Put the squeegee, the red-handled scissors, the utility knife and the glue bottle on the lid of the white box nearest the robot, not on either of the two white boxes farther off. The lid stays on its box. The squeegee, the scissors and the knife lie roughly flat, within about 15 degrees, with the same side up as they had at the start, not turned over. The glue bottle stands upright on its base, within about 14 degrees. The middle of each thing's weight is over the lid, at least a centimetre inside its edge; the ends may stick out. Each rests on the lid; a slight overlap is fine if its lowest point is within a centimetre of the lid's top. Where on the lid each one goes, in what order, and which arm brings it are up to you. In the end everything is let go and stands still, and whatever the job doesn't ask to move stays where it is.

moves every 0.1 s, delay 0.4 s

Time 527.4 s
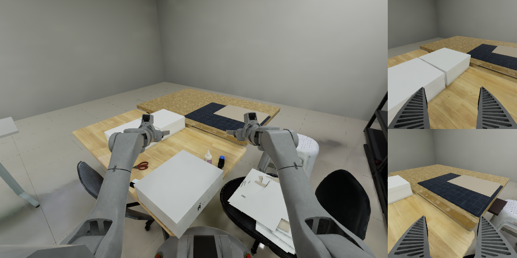C530 R558614439496548587600499506114e555591286 L448615442500547588600502498119e436591287 E500530

R478500487490487494491 L485519486488506503495
R478500487490486494494 L483517487489506503500
R481500488490486494491 L484518487489506503494
R486501486489485492494e548457534 L483518487489506503500
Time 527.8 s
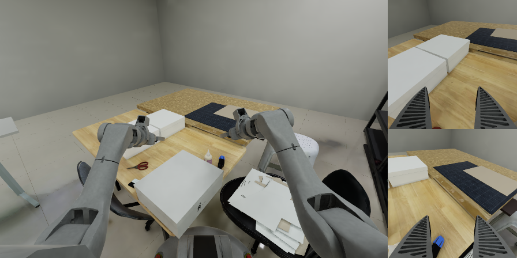C530 R546615434486563577596490525100e562587294 L442622437505560580599506489108e427586291 E500530

R490499488490484493491e537455531 L483518487489507502494
R494492497494486495493 L482517487489507502500
R484493496495485497494 L481516488490507502500
R481495494495485498500 L483514490491507501500
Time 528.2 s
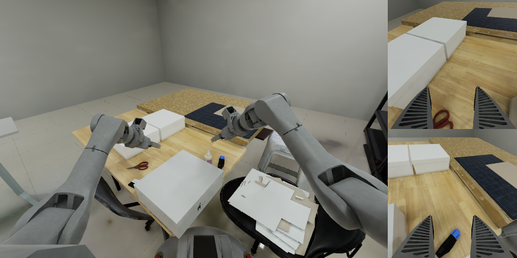C530 R531618427474574563587490547087e574578304 L438630431509572568597508479100e417577295 E500530

R492492501498492499500 L487507495495503501500
R493494502498493500500e507478510 L489505497495503501500
R488502496497490500500e506478509 L494511494494505500500
R491495501498491501500 L490507497495504500500
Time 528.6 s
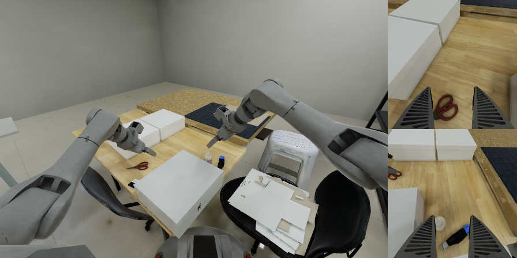C530 R524620421466582545573493568077e584563313 L433639426514582555594506466095e410566300 E500530

R494495502499494500500 L494504498497503500500
R496499502499495500500 L496503500497502500500
R495503500499494501500 L498506499497502500500
R497504500499495501500 L497505500497502500500
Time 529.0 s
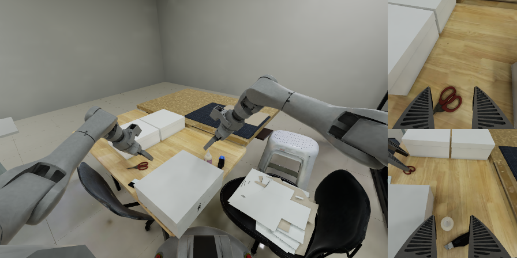C530 R519621418461585536563496578077e586555317 L429644423516587547592504460095e408559304 E500530

R497504500499496500500 L498505499497503500500
R497504500499496500500 L498504501498503500500
R497503500499495500500 L498504501498502500500
R497504500499495500500 L499505500498502500500
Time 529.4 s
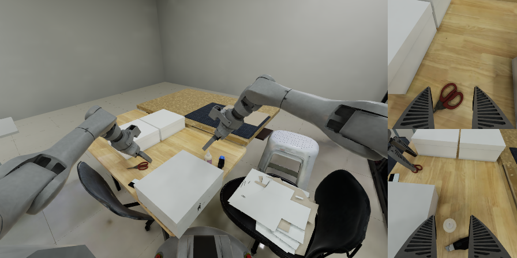C530 R517621418457585531556499583077e585552319 L428646422518589542590502457095e408554307 E500530

R498501500
hold
hold
hold
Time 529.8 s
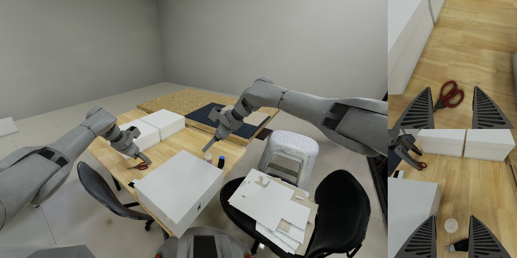C530 R516623418455585526551500586077e584551320 L427649422520590538589500454095e410551310 E500530

hold
R500503500500500500495 L500501499
R500505500500500500495 L500502499
R500508499500500500492 L500502499
R500509498500500500495 L499502499
R501509498 L499502500
